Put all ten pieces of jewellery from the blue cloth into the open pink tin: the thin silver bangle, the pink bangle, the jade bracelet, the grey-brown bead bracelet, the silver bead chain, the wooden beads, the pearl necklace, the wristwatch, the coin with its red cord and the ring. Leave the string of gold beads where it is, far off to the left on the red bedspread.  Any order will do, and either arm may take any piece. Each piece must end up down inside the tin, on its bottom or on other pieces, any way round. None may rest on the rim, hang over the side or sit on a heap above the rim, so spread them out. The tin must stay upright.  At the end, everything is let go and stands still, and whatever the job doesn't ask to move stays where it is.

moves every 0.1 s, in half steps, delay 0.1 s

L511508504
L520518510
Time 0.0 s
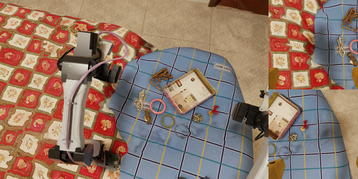C567 R597690307518588544594498467095 L469689353516588544594500466095

L541536520498502502500
L555544530499504504500
L572558545498508511474
L583572557495510515474
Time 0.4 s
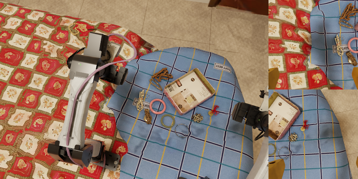C567 R597690307518588544594498467095 L478697354517590540592501460083

L595584565492516520486
L599588566490518522500
L601588565488522523500
L603584565488526523500
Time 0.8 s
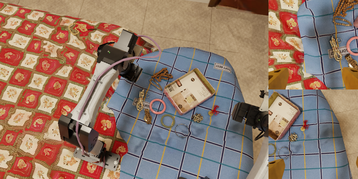C567 R597690307518588544594498467095 L492711361511595530586506449069

L603574567490530520500
L605576565488532521500
L599578556486534521500
L593582547482534522500
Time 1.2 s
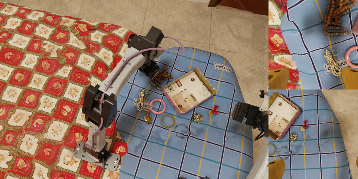C567 R597690307518588544594498467095 L510726372504598520576510436069

L575584530480530520500
L564582522479528518500
L543578510481522516500
L531574504482520514500
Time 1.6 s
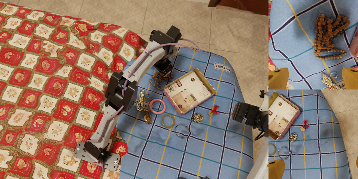C567 R597690307518588544594498467095 L525740381499599513565510425069

L517568494486516513500
L511562492488512511500
L506552489491508508500
L502544491495506505500
